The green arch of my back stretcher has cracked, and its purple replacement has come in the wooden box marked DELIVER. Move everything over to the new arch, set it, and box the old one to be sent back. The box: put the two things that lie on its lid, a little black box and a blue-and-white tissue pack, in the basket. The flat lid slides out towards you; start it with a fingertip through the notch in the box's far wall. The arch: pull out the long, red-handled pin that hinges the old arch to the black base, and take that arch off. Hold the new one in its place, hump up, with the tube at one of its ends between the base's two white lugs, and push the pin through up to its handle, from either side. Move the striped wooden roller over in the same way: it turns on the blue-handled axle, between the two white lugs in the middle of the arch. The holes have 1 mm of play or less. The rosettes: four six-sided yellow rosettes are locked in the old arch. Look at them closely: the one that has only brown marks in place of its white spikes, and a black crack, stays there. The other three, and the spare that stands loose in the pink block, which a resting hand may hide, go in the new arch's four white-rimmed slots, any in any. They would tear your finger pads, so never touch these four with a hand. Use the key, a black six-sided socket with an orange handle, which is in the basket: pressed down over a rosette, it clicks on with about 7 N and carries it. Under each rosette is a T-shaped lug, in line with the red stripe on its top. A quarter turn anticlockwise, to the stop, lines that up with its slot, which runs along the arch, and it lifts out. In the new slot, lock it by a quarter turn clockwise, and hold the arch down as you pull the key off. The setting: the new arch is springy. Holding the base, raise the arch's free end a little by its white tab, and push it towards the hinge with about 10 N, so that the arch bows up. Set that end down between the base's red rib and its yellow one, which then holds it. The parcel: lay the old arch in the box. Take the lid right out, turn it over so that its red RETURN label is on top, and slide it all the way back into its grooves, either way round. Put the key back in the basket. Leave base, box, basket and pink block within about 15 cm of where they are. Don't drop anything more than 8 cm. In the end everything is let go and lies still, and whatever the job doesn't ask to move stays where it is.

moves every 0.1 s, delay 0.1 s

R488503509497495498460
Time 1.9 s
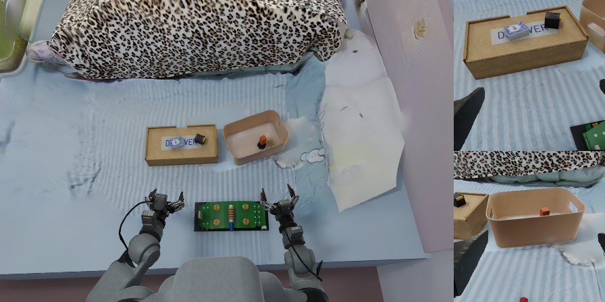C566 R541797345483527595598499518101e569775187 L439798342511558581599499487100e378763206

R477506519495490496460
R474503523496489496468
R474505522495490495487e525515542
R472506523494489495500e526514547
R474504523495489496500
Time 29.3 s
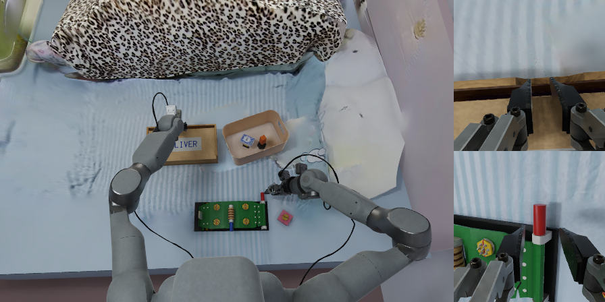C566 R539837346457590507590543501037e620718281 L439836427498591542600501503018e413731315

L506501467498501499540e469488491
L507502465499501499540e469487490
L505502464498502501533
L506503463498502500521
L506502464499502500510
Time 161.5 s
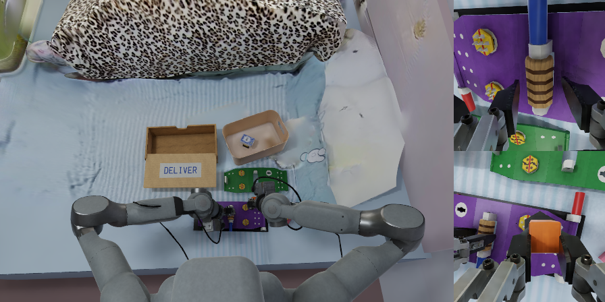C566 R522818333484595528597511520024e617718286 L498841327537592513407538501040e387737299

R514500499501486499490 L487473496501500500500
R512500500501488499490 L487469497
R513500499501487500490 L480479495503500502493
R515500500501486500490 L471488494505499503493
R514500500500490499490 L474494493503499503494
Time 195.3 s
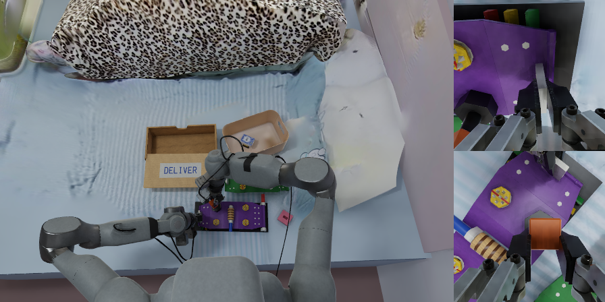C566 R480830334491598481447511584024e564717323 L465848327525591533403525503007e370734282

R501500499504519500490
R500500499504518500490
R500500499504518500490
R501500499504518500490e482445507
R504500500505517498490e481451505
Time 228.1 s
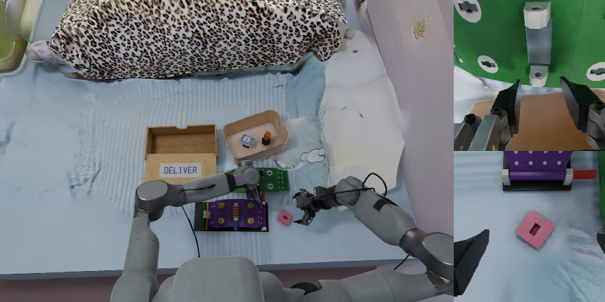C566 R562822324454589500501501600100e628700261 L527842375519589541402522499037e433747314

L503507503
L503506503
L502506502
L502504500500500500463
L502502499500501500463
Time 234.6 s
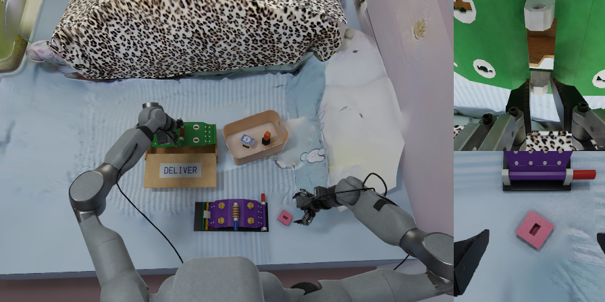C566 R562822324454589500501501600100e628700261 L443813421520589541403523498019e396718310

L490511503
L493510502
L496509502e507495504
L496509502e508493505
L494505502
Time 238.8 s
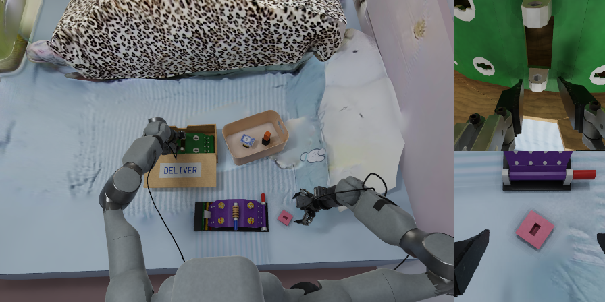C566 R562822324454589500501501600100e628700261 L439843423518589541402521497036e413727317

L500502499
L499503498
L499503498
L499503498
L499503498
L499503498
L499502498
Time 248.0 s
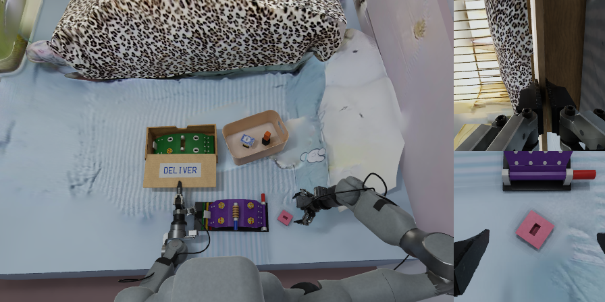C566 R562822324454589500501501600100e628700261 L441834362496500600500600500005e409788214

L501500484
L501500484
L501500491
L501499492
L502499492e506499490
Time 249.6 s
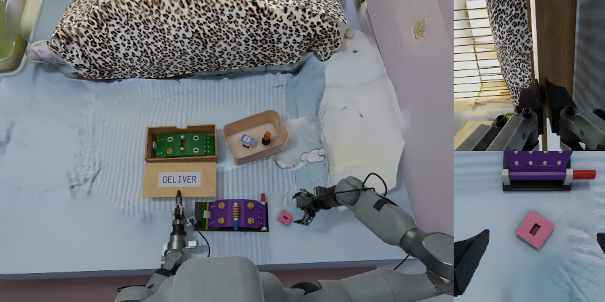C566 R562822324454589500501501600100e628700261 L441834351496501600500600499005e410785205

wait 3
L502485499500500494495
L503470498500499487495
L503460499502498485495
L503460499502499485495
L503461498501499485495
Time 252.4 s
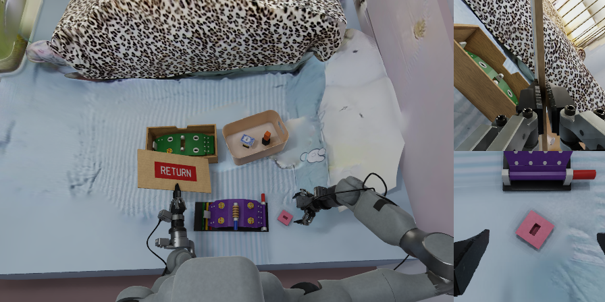C566 R562822324454589500501501600100e628700261 L444804350492503600552415507005e417782193

L500524500503502482495
L498535500501503485495
L497536500501503485495
L497534500502502484495
L498533500501502485495
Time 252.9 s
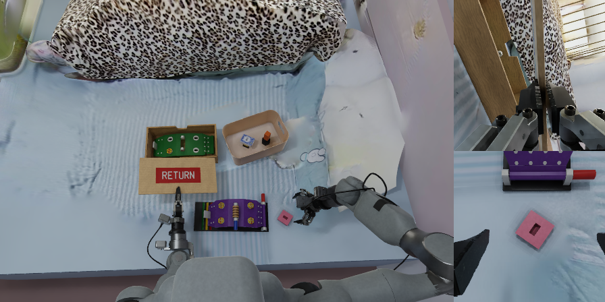C566 R562822324454589500501501600100e628700261 L444818350497501600515401501005e419783195

L498522500501501492495e491503510
L497516503501501496495e486503513
L502515505501502496495
L502515504500501496495
L501513503500500497495
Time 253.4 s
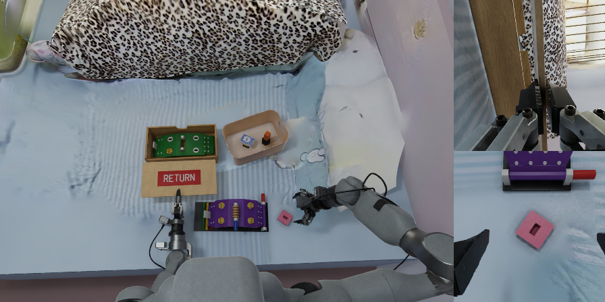C566 R562822324454589500501501600100e628700261 L443828351499501600503400501005e418785199

L501510503501500498495e492503511
L500508503501501498495e489502511
L502504505
L501501506
L501500508
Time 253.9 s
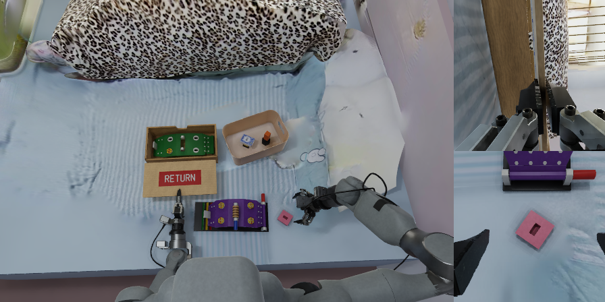C566 R562822324454589500501501600100e628700261 L443831352500500600501400500005e417787203

L501501507
L502500504e493501507
L502500501e492499505
L502499500
hold
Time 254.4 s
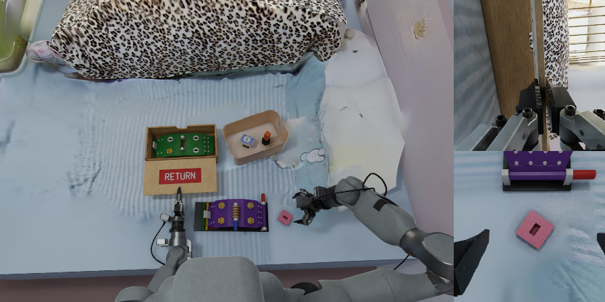C566 R562822324454589500501501600100e628700261 L443832355500500600501400500005e415787206

hold
hold
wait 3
L501500503
L503500505499499500495
L502501507
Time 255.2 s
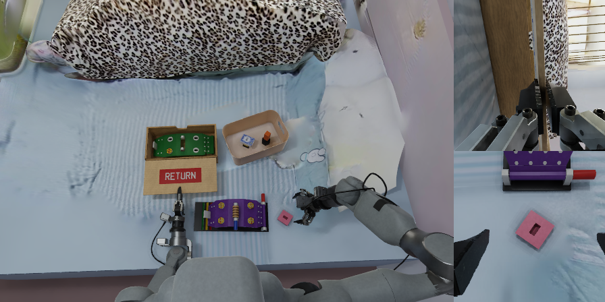C566 R562822324454589500501501600100e628700261 L443832355499500600501400500005e415787207

L503499507
L501501506e493501508
L501504503e492500508
L501504502
L501504501
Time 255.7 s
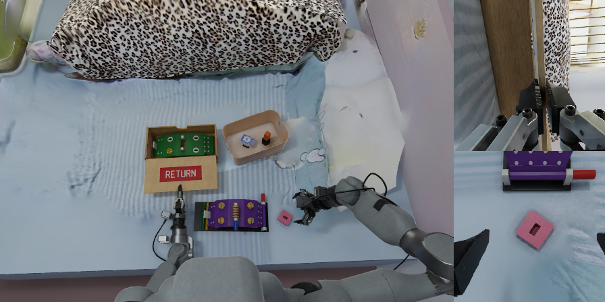C566 R562822324454589500501501600100e628700261 L444833358499500600501400500005e414788210

L501502503
L501501505
L501500506
L500500507
L501500505e494500507
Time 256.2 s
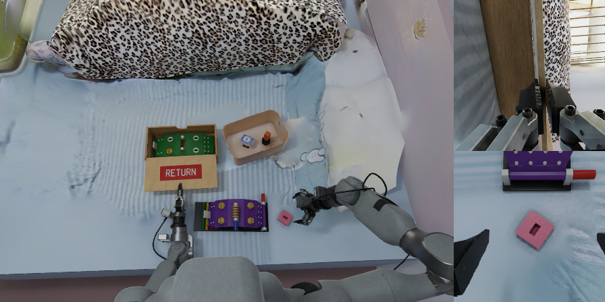C566 R562822324454589500501501600100e628700261 L444833360499500600501400500005e414789211

L500500505e493500507
L500500506
L500500506
L500500504
hold
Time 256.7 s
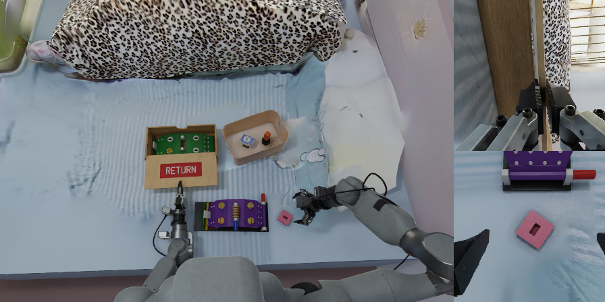C566 R562822324454589500501501600100e628700261 L443833362499500600501400500005e412789215

hold
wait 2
L500501506
L500501512
L499500518
L499500520
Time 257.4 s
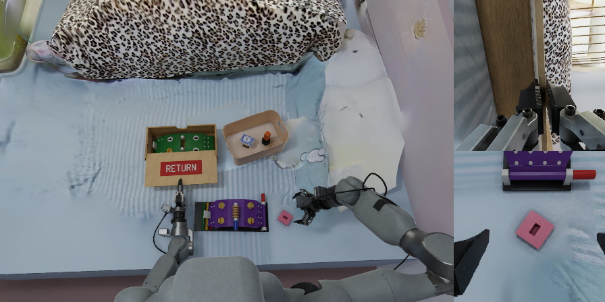C566 R562822324454589500501501600100e628700261 L444833366499500600501400500005e413790217

L499500522
L499500522
L498500522e498502520
L499501521e497502521
L500501513
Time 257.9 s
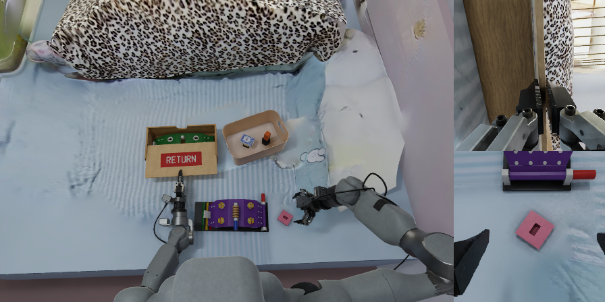C566 R562822324454589500501501600100e628700261 L443833378499500600500400500005e414792226

L499500511
L499501512
L500500514
L500501508
L500501506
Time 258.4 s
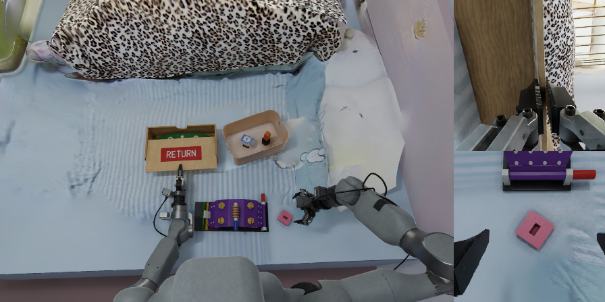C566 R562822324454589500501501600100e628700261 L443833383499500600501400500005e414792232

L500501506
L500500507e495499509
L500500507e494498510
L500501507
L500501506
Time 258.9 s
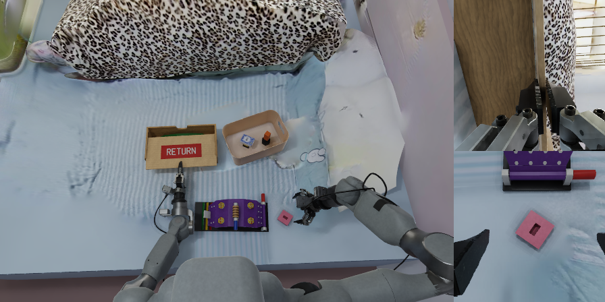C566 R562822324454589500501501600100e628700261 L442833386499501600500400501005e413792235

L500500503
hold
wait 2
L501500500500501500514
L501500500500501500513
L500500500500500500511
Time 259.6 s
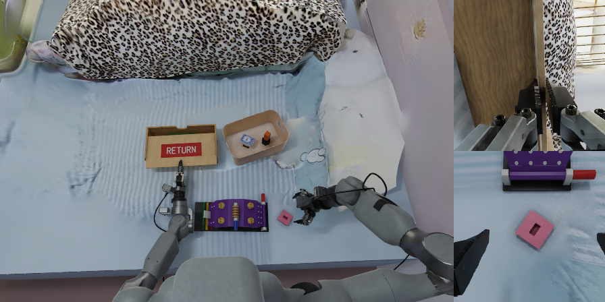C566 R562822324454589500501501600100e628700261 L443833387500500600501400500014e413792237

hold
hold
hold
hold
L500500491498499501517
L501500484496499501517
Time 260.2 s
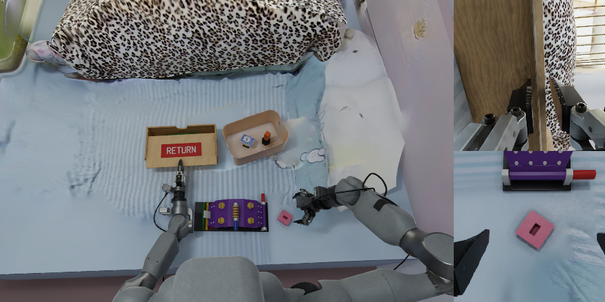C566 R562822324454589500501501600100e628700261 L442833386499502600501400502022e413792235

L503500481496499501512
L502499485497499501500
L502499488
L501499490499500501500
L500500491498499501500
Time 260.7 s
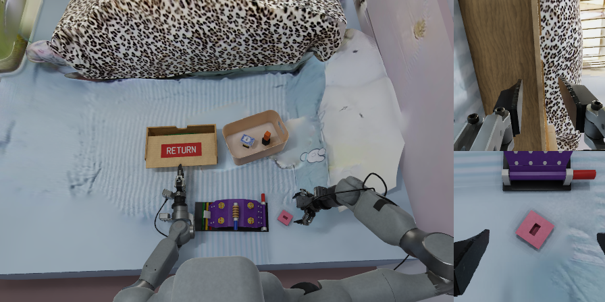C566 R562822324454589500501501600100e628700261 L443833380497506600502400506034e410791230

L501500492
L501499492498500501500
L500500492
L501499496498502522500e495498499
L501500498498504543500e488496507
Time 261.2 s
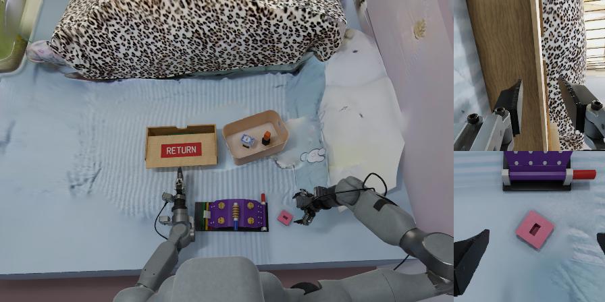C566 R562822324454589500501501600100e628700261 L443833376496509599517402510034e407789229

L500500500498505549500
L500502500497505549500
L502501500497505549500e488495510
L503500500497506549500e498499501
L497503499497504551500
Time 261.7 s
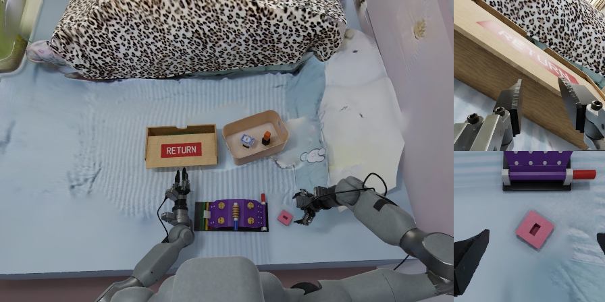C566 R562822324454589500501501600100e628700261 L444833376497509600584445507034e400787234

L494501500498503552500
L498500500499502531500
L500500500499501511500
L499501500499501504500
Le502501496
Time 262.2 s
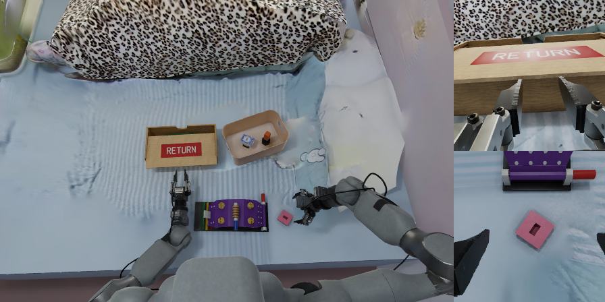C566 R562822324454589500501501600100e628700261 L442834376496509599600500504034e398785236

Le504502496
hold
hold
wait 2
L500500507
L499501515
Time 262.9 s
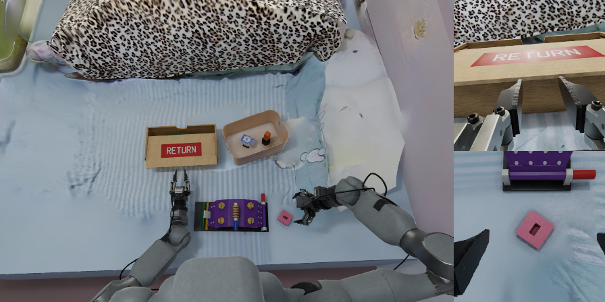C566 R562822324454589500501501600100e628700261 L443834377497509600600501503034e399786236

L497500520
L496500521
L497501520
L497501520
L497501515
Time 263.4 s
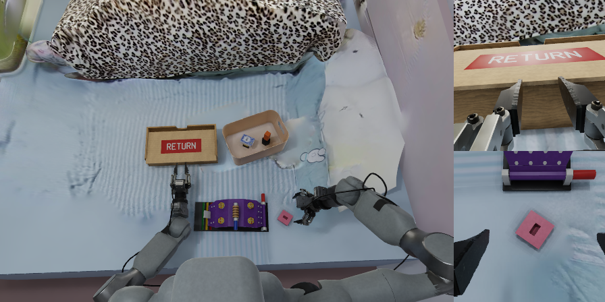C566 R562822324454589500501501600100e628700261 L443834386497509600600501503034e401787242

L497500510
L497501507
L498501508
L498500505
L498500502
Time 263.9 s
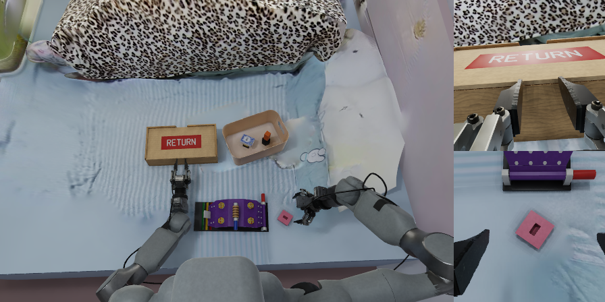C566 R562822324454589500501501600100e628700261 L442834390496509600600501504034e402787244

L499500487
L500500472
L500502474
L502493477496500500525
L502481477493500500525
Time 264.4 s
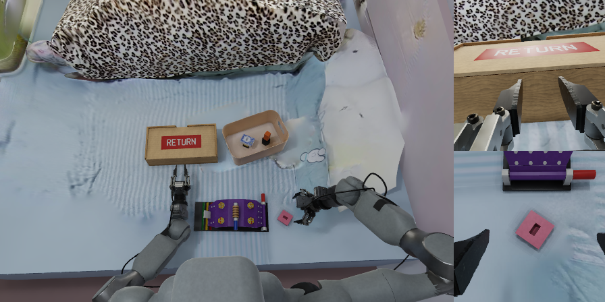C566 R562822324454589500501501600100e628700261 L442834381496512599600502504041e398785238

L503468477491500498518
L503462480489500498505e477485479
L503471490495501499500e488491487
L502485497
hold
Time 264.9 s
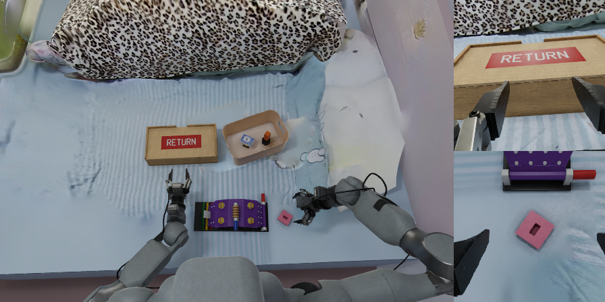C566 R562822324454589500501501600100e628700261 L443823373496524597600501503059e390781231

hold
hold
hold
hold
hold
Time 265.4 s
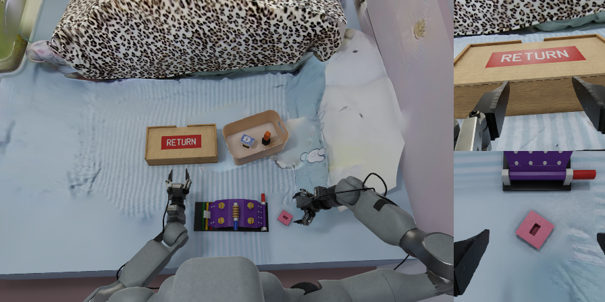C566 R562822324454589500501501600100e628700261 L443823373496524597600501503059e390781231

hold
hold
hold
hold
hold
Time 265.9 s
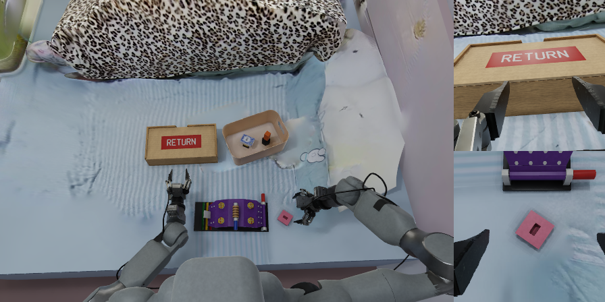C566 R562822324454589500501501600100e628700261 L443823373496524597600501503059e390781231

hold
hold
hold
hold
hold
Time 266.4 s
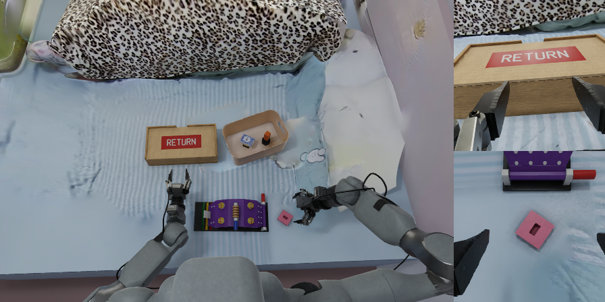C566 R562822324454589500501501600100e628700261 L443823373496524597600501503059e390781231

done
